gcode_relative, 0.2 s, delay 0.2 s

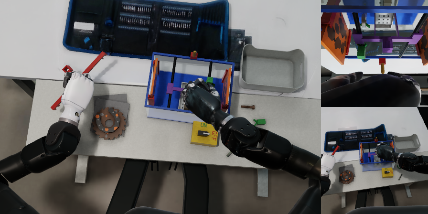R 497 -30 227, 71 4 -70, -6 100 -1, 40, tips -33 82 169, -36 143 179, -33 94 115, -52 95 112, -70 99 108. L 467 336 145, 58 49 -65, 79 -52 32, 16, tips 4 93 163, 5 135 175, 14 99 111, 32 102 111, 50 107 111. Camera 145 10 1279, 25 5 -97, 20 -98 0

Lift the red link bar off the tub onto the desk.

T1 G91 G1 X0.2 Y-0.3 Z0.2 A0.0 B0.0 C0.0 S37.3
T2 G91 G1 X0.5 Y21.3 Z-18.8 A1.9 B4.6 C3.4 S0.0
